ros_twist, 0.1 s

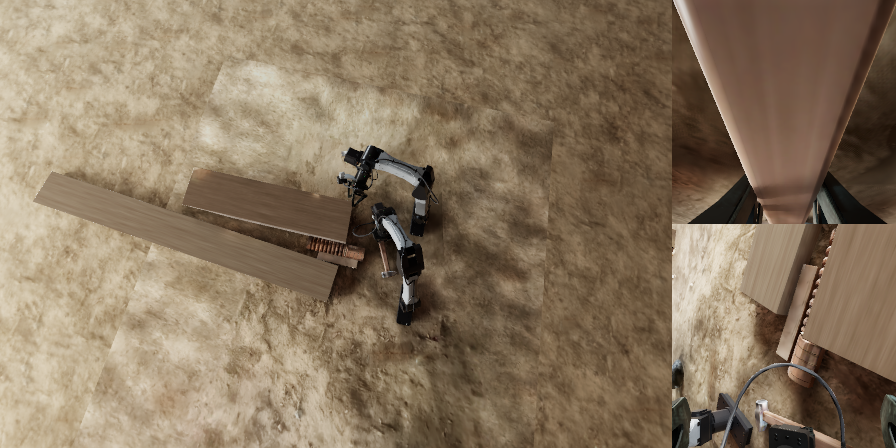R 379 -184 268, 21 80 -57, 27 -60 -75, 98. L 181 -64 41, -12 35 -93, -92 -40 -3, 29. Camera 379 164 1339, 4 -20 -98, -98 -21 0

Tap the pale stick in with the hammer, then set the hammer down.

right_twist: {linear: {x: 0.000, y: 0.000, z: 0.000}, angular: {x: 0.00, y: 0.00, z: 0.00}}
right_gripper: {position: 0.098}
left_twist: {linear: {x: 0.000, y: 0.000, z: 0.000}, angular: {x: 0.00, y: 0.00, z: 0.00}}
left_gripper: {position: 0.000}
